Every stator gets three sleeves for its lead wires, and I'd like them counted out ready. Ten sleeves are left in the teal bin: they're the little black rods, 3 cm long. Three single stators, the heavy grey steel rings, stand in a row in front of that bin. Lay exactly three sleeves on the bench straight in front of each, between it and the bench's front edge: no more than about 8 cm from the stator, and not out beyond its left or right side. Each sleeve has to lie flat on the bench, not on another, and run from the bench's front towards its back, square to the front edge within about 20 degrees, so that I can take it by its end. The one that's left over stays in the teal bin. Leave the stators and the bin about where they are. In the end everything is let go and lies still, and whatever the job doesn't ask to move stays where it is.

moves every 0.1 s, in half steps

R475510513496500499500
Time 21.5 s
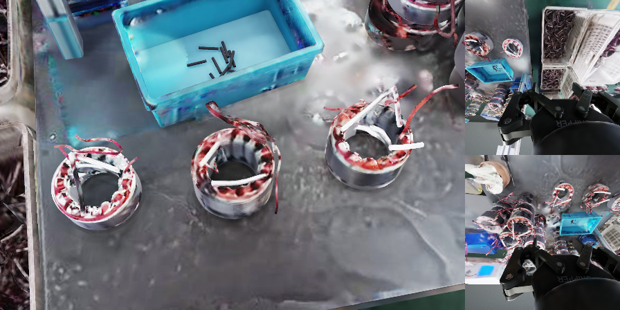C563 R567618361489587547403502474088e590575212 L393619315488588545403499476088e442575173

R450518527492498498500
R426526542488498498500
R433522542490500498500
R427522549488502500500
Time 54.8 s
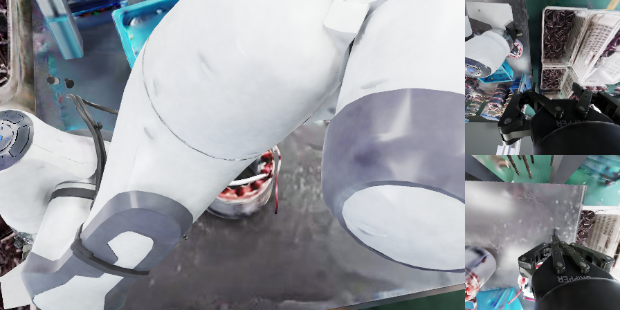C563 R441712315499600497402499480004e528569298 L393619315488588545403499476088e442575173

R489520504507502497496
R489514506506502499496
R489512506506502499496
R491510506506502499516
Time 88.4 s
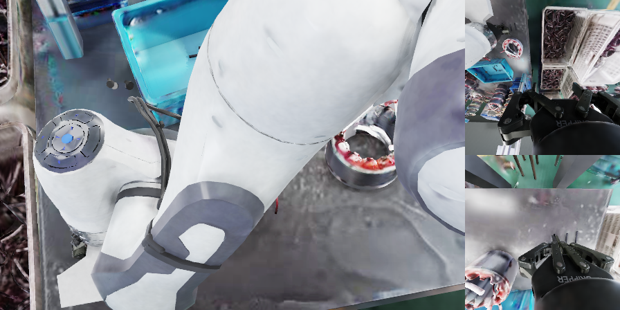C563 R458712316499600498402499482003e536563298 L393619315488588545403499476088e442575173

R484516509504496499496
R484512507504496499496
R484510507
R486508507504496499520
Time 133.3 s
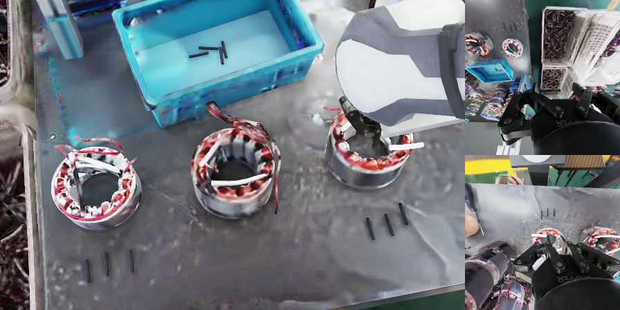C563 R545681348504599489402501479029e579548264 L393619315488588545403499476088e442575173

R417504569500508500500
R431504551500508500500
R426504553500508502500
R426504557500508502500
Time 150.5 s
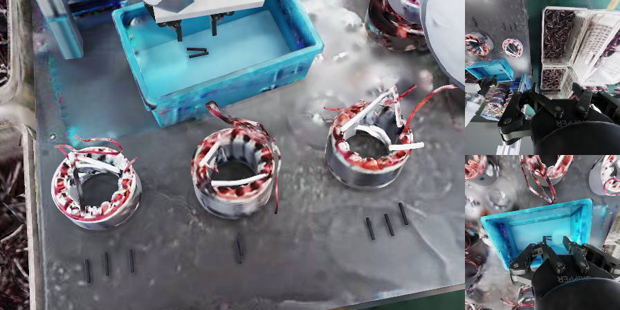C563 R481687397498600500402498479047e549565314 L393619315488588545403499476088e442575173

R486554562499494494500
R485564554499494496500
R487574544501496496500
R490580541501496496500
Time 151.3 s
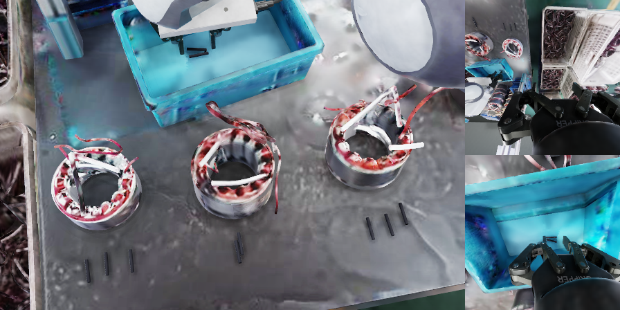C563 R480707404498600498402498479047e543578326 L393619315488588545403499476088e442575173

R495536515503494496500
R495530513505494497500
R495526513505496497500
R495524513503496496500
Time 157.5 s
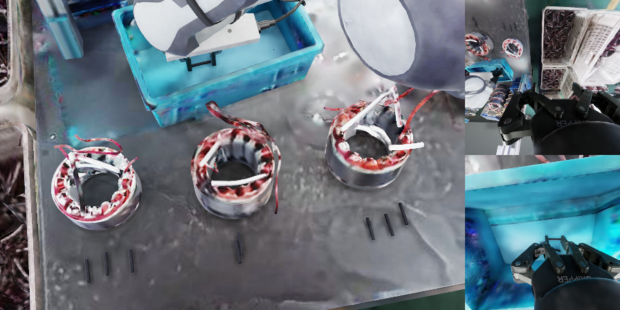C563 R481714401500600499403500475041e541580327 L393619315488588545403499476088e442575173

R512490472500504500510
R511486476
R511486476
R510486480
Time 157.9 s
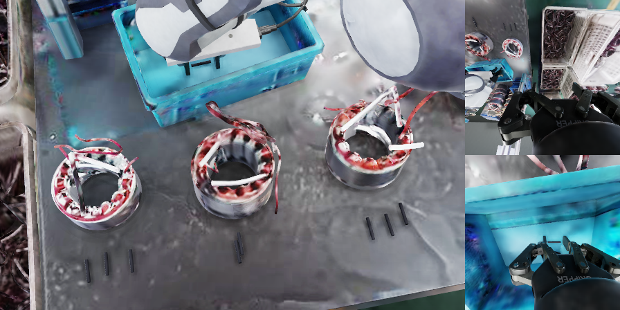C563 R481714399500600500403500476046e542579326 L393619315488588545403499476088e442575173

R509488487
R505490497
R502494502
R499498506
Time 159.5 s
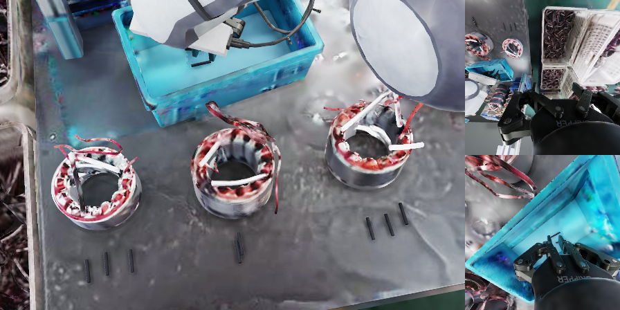C563 R483704400500600502406500534024e542572319 L393619315488588545403499476088e442575173

R500480492494554501500
R498480489496554501500
R498482489496554501500
R496484489496556501500
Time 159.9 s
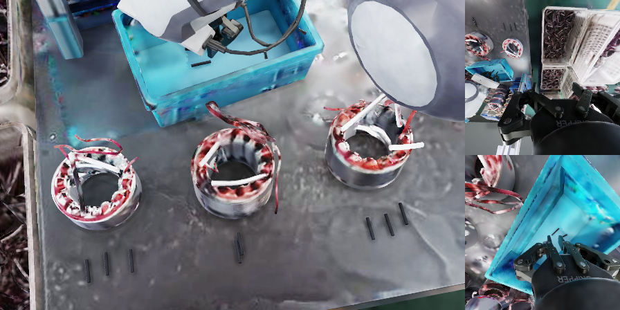C563 R484701400501600502419499559024e541571317 L393619315488588545403499476088e442575173

R496486489493556503500
R496486489493556503500
R498488491494554501500
R498490491496554501500
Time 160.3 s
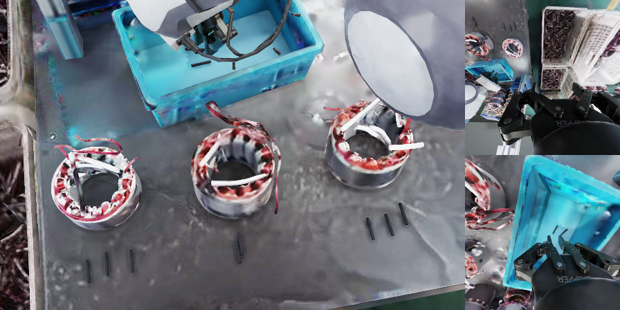C563 R484699400500600502440499580024e540570315 L393619315488588545403499476088e442575173

R496492491496554501500
R494492489496554501500
R494494489493554503500
R494496489493554503500
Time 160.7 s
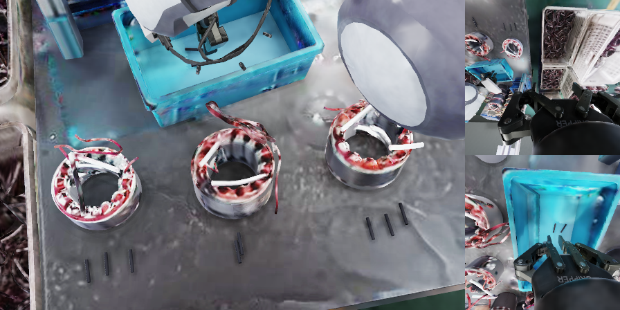C563 R484698400500600502464498593024e539570314 L393619315488588545403499476088e442575173

R496496491493538503500
R496498491496522501500
R494498491496510501500
R492498490496504501500
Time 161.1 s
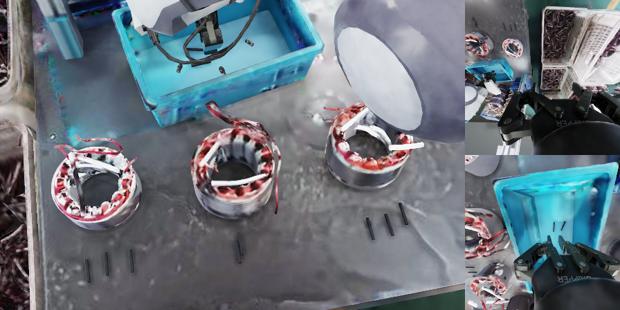C563 R485698400500600502476498597024e539570313 L393619315488588545403499476088e442575173

R492498490
R492498490
R493498493
R495498495
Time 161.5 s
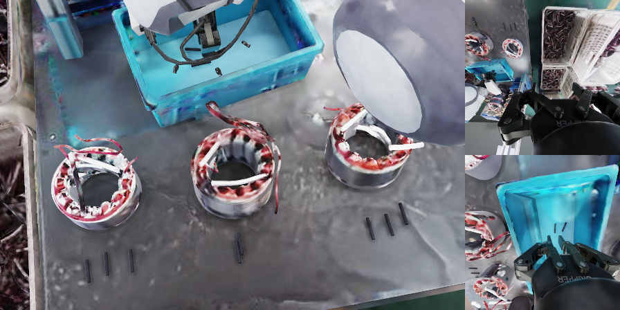C563 R484698398500600501478499597024e538570313 L393619315488588545403499476088e442575173

hold
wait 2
R499500504
R499500504
R499500504
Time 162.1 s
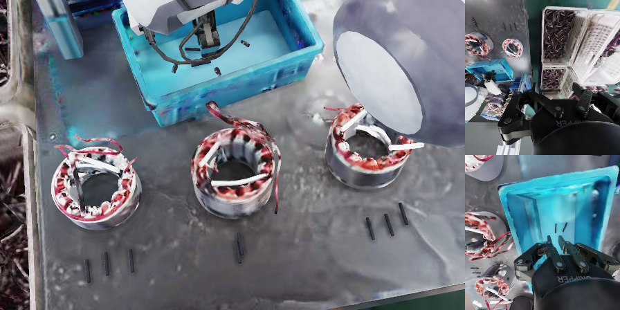C563 R484698398500600500478500597024e538570313 L393619315488588545403499476088e442575173

R497500504
R497502504
hold
hold
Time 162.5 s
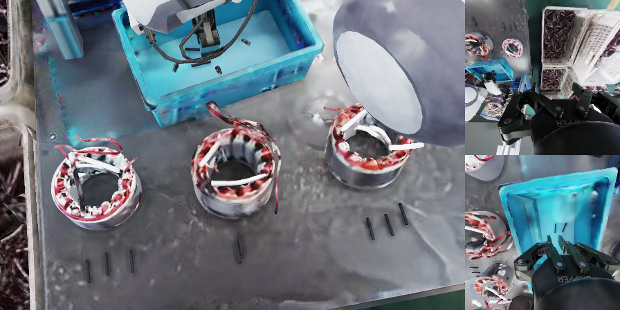C563 R484698398500600500477500597024e538570313 L393619315488588545403499476088e442575173

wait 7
R490524508
R481544515500498500500
R480544516
R481554515
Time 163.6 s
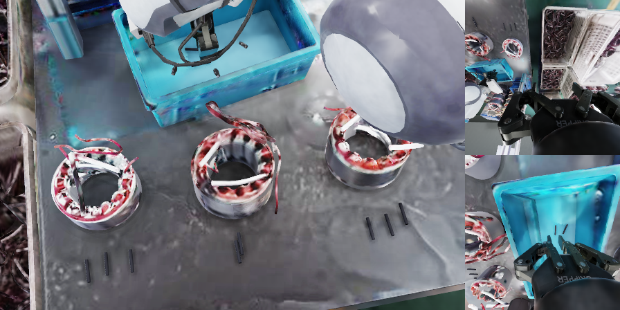C563 R483702399501600499476501597024e536572314 L393619315488588545403499476088e442575173

R483554513
R485550511
R488542510
R488534510
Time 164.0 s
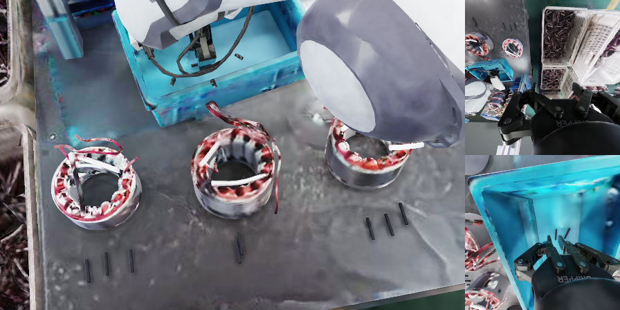C563 R482709400501600499476501597024e533577317 L393619315488588545403499476088e442575173

R490526508
R490522508
R491514506
R491514506
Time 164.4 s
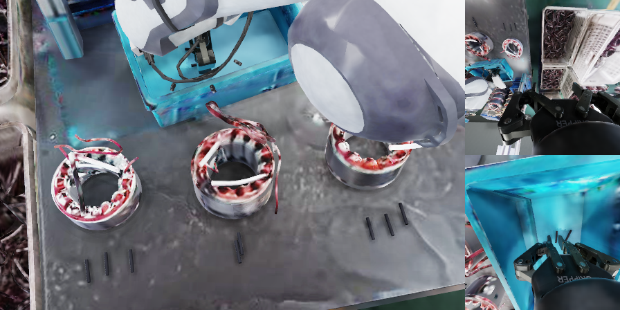C563 R482712400502600499476501597024e532578318 L393619315488588545403499476088e442575173

R491514506
R493514507
R493512507
R493512507
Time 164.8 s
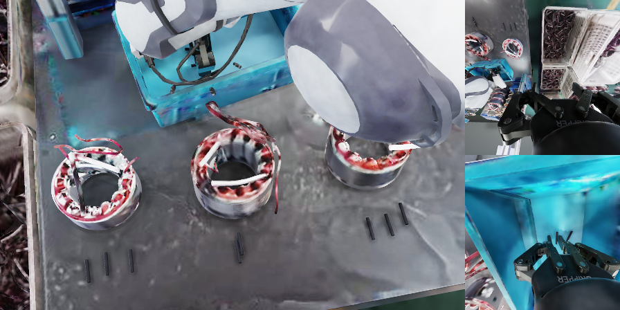C563 R481713400502600499476501597024e532579319 L393619315488588545403499476088e442575173

R493510507
R493508505
R493508505
R493506505
R493506505
R493506505
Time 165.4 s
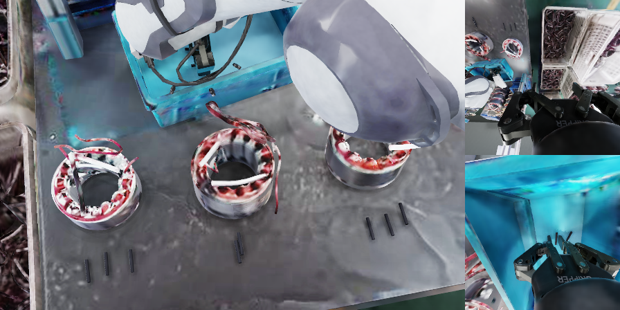C563 R481714400501600500476501597024e532580319 L393619315488588545403499476088e442575173

R495506503
R500506502
R500506500
R502506498
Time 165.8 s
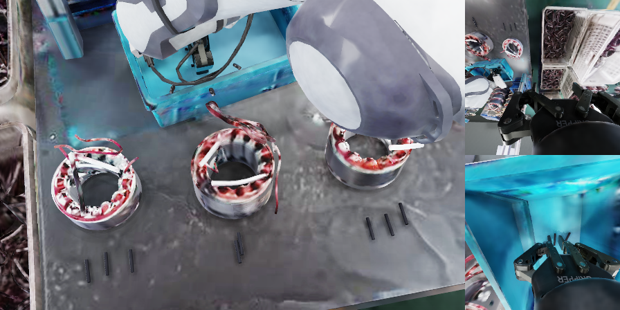C563 R480714401500600500476500597024e532580319 L393619315488588545403499476088e442575173

R502506498
R502506498
R502506498498498500476
R502506498498498500476
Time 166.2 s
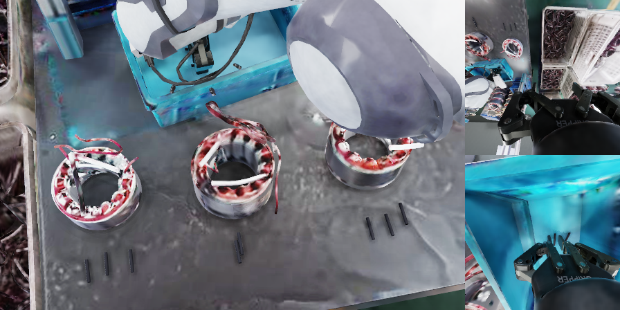C563 R480714401499600500476499597015e532580319 L393619315488588545403499476088e442575173

R503506496498500500477
R503506495498500498493
R503506495
R503504495
R506486491
R508466489
R514428491
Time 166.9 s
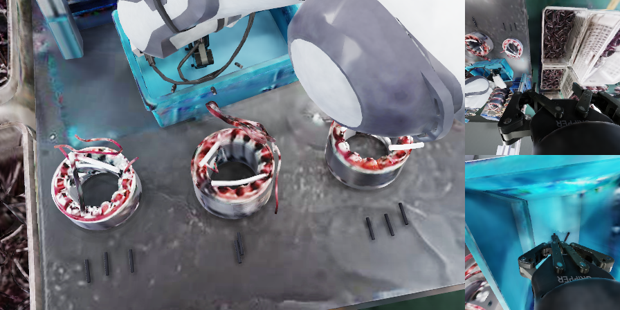C563 R480714401499600500475499597003e532580320 L393619315488588545403499476088e442575173

R520392490
R531356490
R541336490
R545348489
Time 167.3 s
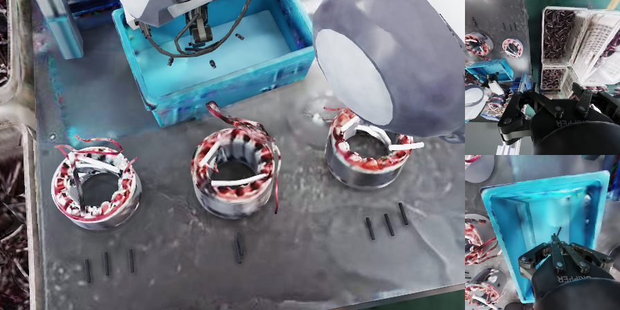C563 R480701403498600500476499597003e536574316 L393619315488588545403499476088e442575173

R545372487
R542418484499498494496
R536456481500498492496
R534480482500498492496
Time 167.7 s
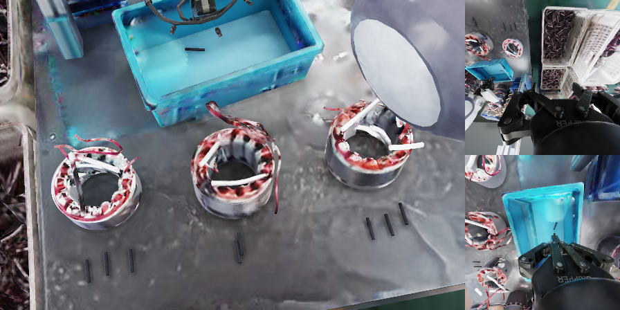C563 R482687403496600500476499597003e541568312 L393619315488588545403499476088e442575173

R532488482500498490496
R530486484502498490496
R527484487502498492496
R523482486501500494496
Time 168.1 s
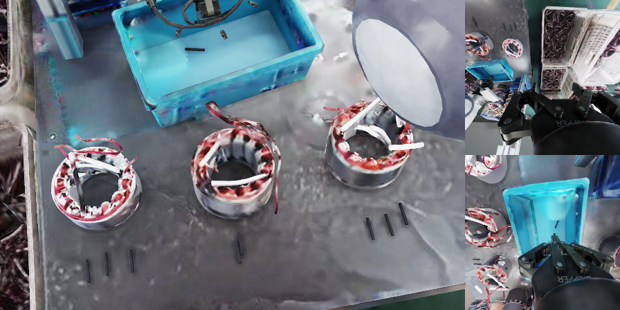C563 R484687403498600500474500597004e541567312 L393619315488588545403499476088e442575173

R517482487
R510484490
R504492493
R499500496
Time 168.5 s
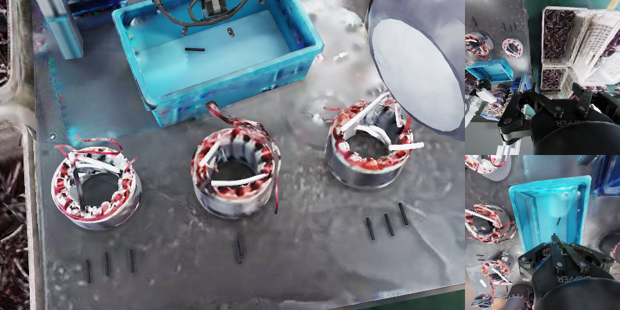C563 R487684401499600500474500597004e543565310 L393619315488588545403499476088e442575173

R496506499
R497506504
R496506507
R498504508
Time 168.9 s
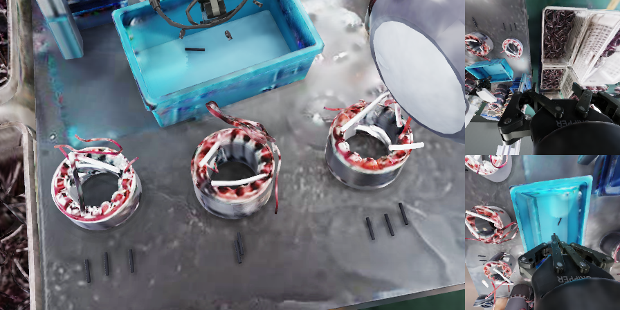C563 R487685400500600500475500597004e543565310 L393619315488588545403499476088e442575173

R496504507
R496504507
R496504507
R496504507
R495504507
R495504507
R495504507
R496502507
R497502505
R497500504
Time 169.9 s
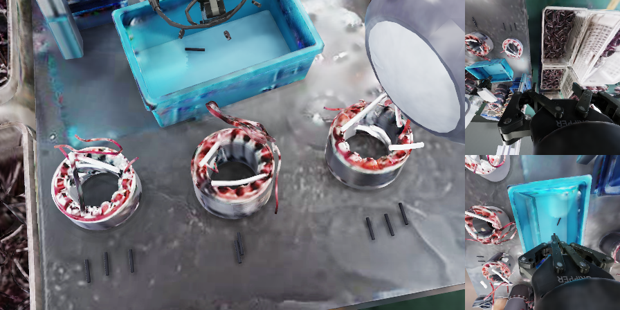C563 R486685401500600500475500597004e542566310 L393619315488588545403499476088e442575173

hold
hold
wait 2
R508490471500486500496
R515480444500470500496
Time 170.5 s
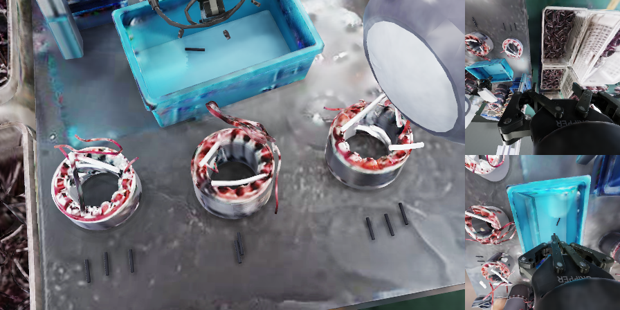C563 R486685401500600500474500596004e542566310 L393619315488588545403499476088e442575173

R516480442498470500496
R523478417498462502496
R528478400500456502496
R529482406500458502496
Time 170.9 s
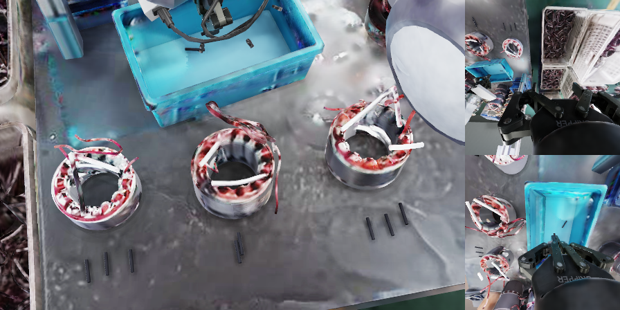C563 R487685394501600500459501591004e545563307 L393619315488588545403499476088e442575173

R533484394500456502496
R536484389500452502496
R534486403499458504496
R535486397501456504496
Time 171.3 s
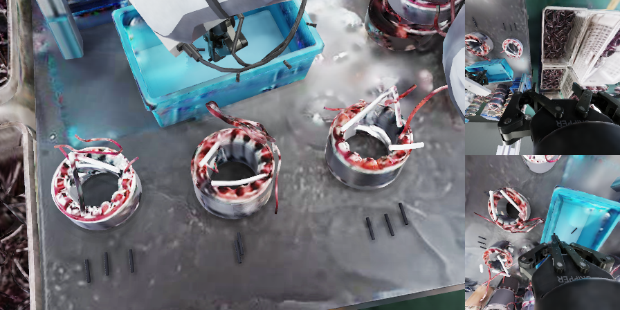C563 R490684383501600499442501582004e550558300 L393619315488588545403499476088e442575173

R536486391501452504496
R533486405502458502496
R535486397502456502496
R536486393502452502496
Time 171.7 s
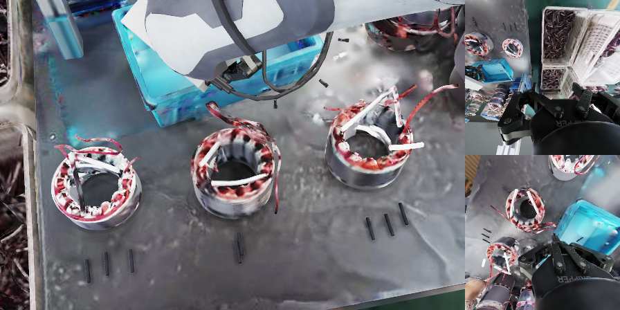C563 R493684372501600500428501569004e555554294 L393619315488588545403499476088e442575173

R533488407500458502496
R536488399499456504496
R537486395501452504496
R534488409501458504496
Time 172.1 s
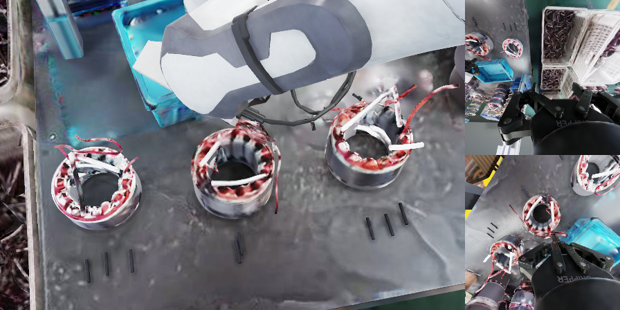C563 R495684360501600499415502553004e560551288 L393619315488588545403499476088e442575173

R536486401502456502496
R537486395502452502496
R534488409502458502496
R536488403501456504496
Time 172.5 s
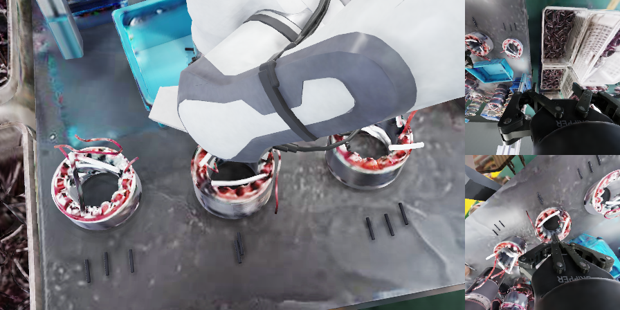C563 R498684349502600499407502536004e566549282 L393619315488588545403499476088e442575173

R538488400501452504496
R536490411503458505496
R537500407503456505496
R538510403503452505496
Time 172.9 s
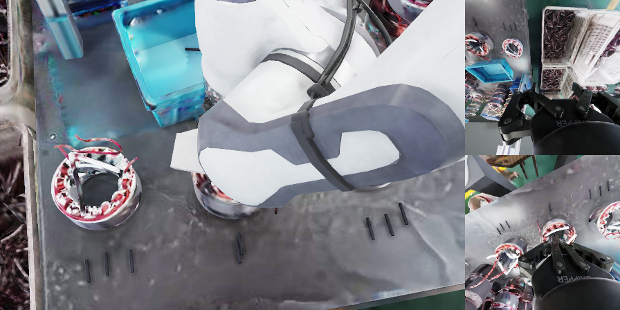C563 R500684340501600499402502520004e571548277 L393619315488588545403499476088e442575173

R535512417501458504496
R533532425501456504496
R530550433501452504496
R527548446502458502496
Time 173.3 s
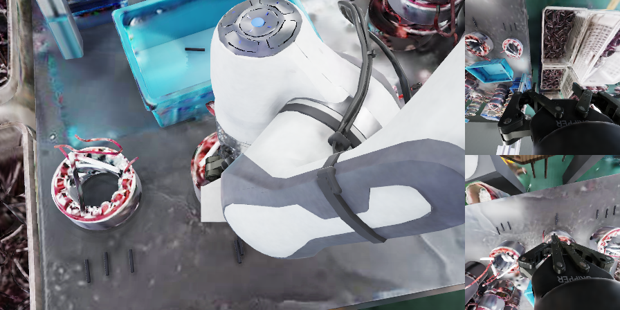C563 R503689329501600499400501498004e573548274 L393619315488588545403499476088e442575173

R524564454502466502496
R519578465500472502496
R516588473500474500496
R514598478498482500496
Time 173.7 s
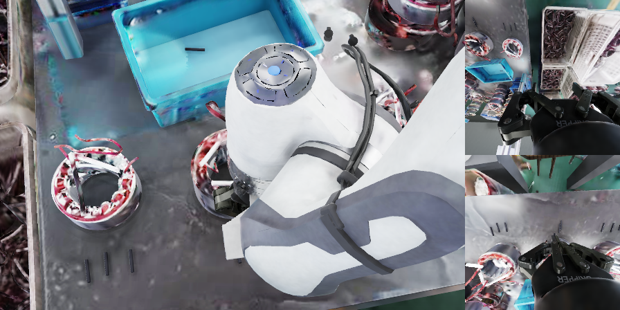C563 R505698325499600501401499486004e569548277 L393619315488588545403499476088e442575173

R511602484498488498496
R511588488498492498496
R510574490496494497496
R507552493498494500496
